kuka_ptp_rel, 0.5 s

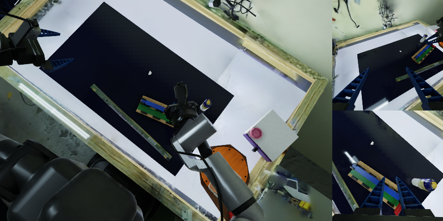R joints -117 -60 99 -108 91 -43 123, 457 -13 101, 40 38 -83, 73 -68 5, 30. L joints 18 71 69 -116 -71 -81 -76, 339 404 261, 75 -33 -57, -41 -91 -1, 101. Camera 249 -66 927, 18 9 -98, 60 -80 4

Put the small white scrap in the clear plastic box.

R: PTP_REL {A1 2.74, A2 24.19, A3 -3.67, A4 18.23, A5 14.33, A6 -5.28, A7 24.46}
R: GRIP(32.0)
